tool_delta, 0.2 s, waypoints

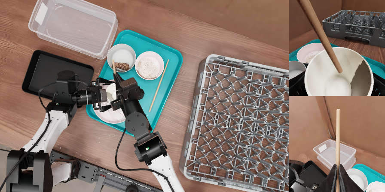R -88 740 102, -43 16 89, 90 19 40, 5. L -105 894 60, 96 27 12, 13 -1 -99, 75. Camera 1034, 0 100 6, 100 0 0

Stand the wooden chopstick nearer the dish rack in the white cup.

R489501495501505498495 L500500500500500500495
